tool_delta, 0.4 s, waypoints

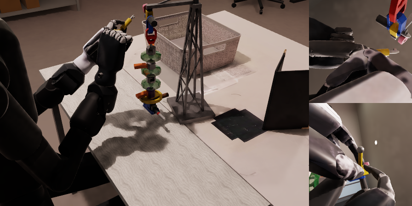R -87 356 876, 52 -34 78, -19 -94 -29, 12, tips 6 99 168, 9 136 177, -12 101 122, -23 102 121, -37 101 123. L -119 365 864, 38 -76 -53, 47 -34 82, 14, tips 29 114 161, 31 154 166, 30 111 106, 50 114 101, 65 118 97. Camera 683, -1 58 82, 100 1 0

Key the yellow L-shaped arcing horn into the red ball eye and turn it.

R493494492504505501488t500500500i500500500m500500500 L500502468513503488535t500490502i500513502m500500500
